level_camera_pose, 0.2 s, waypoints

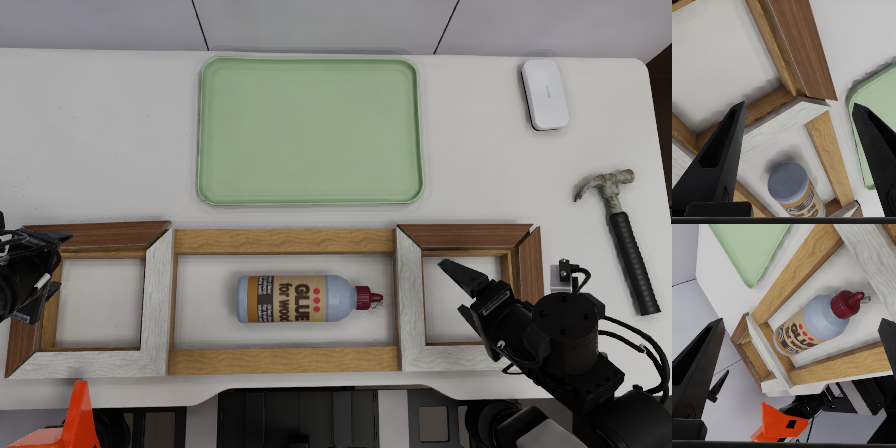R 191 676 65, -47 68 57, 42 74 -53, 94. L -323 717 104, 6 92 39, 32 -38 86, 67. Camera 873, 5 98 22, 100 -6 0
R548669266453568557542574447094 L419679276506592539532462586067

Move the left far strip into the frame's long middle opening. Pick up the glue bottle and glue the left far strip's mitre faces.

R540672269453576546538564433094 L419683281509596526522472594062
